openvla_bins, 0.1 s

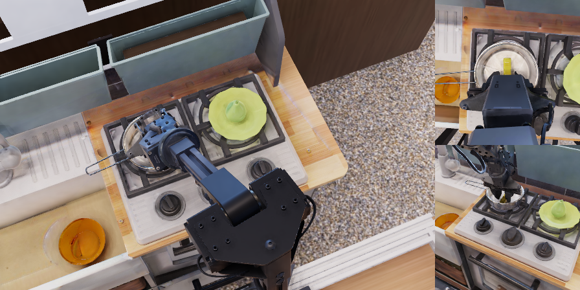R -95 1 862, -14 11 98, 90 -41 17, 25. Camera 831, 0 -41 -91

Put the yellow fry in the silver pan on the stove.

128 127 125 128 128 128 122
